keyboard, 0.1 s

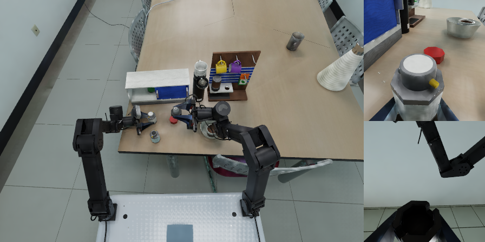R -38 683 439, -99 -12 -1, 2 -2 -100, 44. L -185 900 534, 95 20 24, 25 0 -97, 44. Camera 921, -2 87 50, 100 2 0

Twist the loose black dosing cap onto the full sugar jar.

R> x12 L> r6 x11
